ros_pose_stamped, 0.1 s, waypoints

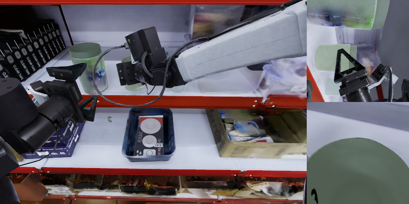R 405 83 80, 84 38 -39, 42 -91 0, 83. L 259 186 115, 97 -26 0, 1 4 100, 98. Camera -73 6 332, 77 2 -64, 2 -100 0
right_pose: {position: {x: 0.4050, y: 0.0832, z: 0.0796}, orientation: {x: -0.816, y: -0.176, z: -0.538, w: 0.119}}
right_gripper: {position: 0.0833}
left_pose: {position: {x: 0.2591, y: 0.1860, z: 0.1146}, orientation: {x: 0.553, y: 0.442, z: 0.420, w: 0.568}}
left_gripper: {position: 0.0978}

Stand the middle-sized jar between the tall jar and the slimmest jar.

right_pose: {position: {x: 0.4018, y: 0.0788, z: 0.0657}, orientation: {x: -0.820, y: -0.177, z: -0.532, w: 0.114}}
right_gripper: {position: 0.0980}
left_pose: {position: {x: 0.2578, y: 0.1842, z: 0.1157}, orientation: {x: 0.555, y: 0.441, z: 0.422, w: 0.565}}
left_gripper: {position: 0.0981}
